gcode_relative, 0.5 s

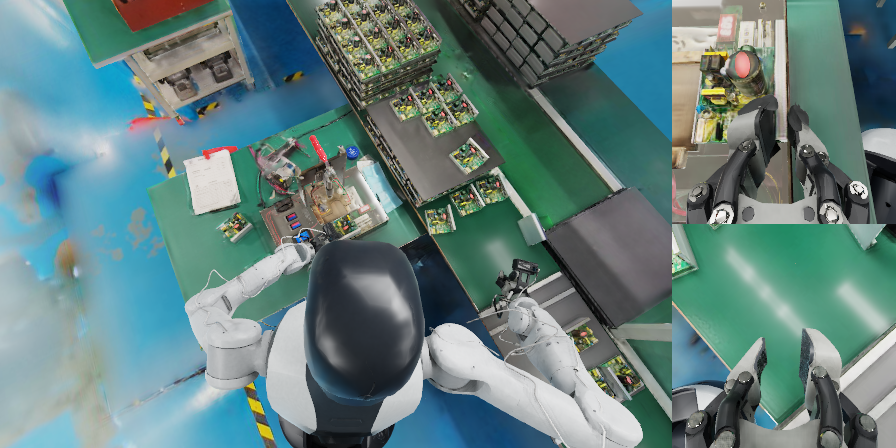R 250 -603 213, 71 -18 -68, -24 -97 0, 31. L 386 9 117, 43 -77 -47, -87 -49 0, 8. Camera 77 23 1299, 31 0 -95, 3 -100 1

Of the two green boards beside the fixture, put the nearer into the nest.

T1 G91 G1 X0.0 Y0.0 Z0.0 A0.0 B0.0 C0.0 S32.3
T2 G91 G1 X45.5 Y29.6 Z-2.5 A0.3 B-0.7 C0.2 S0.0
